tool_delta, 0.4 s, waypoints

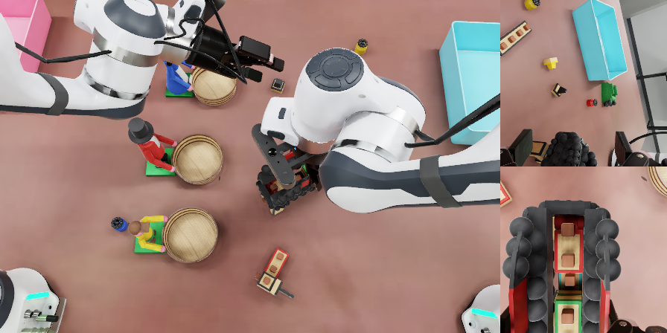R 99 744 287, 0 100 2, -48 -1 88, 73. L 27 630 446, 86 51 -2, 48 -82 -29, 77. Camera 896, -2 93 36, 100 2 0

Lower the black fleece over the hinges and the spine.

R501500518501500500459 L500501500500500500499
